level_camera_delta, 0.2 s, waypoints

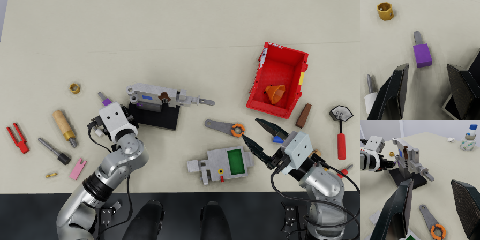R 151 637 149, -73 12 67, 67 0 74, 41. L -172 791 234, -41 52 75, 88 1 47, 41. Camera 823, 0 97 26, 100 0 0

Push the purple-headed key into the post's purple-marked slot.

R500500500500500500499 L492511507493502496495
